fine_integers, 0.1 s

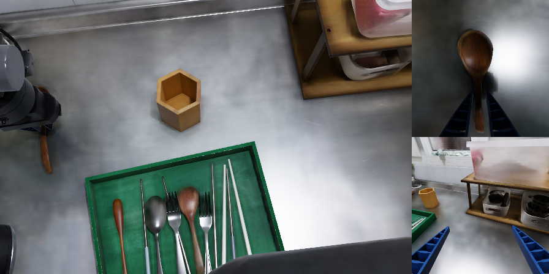R 246 -409 204, 90 37 -25, 38 -93 -1, 101. L 470 320 18, 7 0 -100, 6 -100 0, 20. Camera 140 28 841, 31 -4 -95, -12 -99 0
24617,-40924,20357,-22659,-4389,-17576,10100,46970,31988,1777,-31357,-1006,-1140,1974

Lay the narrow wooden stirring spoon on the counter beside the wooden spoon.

24617,-40924,20357,-22659,-4389,-17576,10100,46993,32088,3385,-31352,-1108,-1157,2069
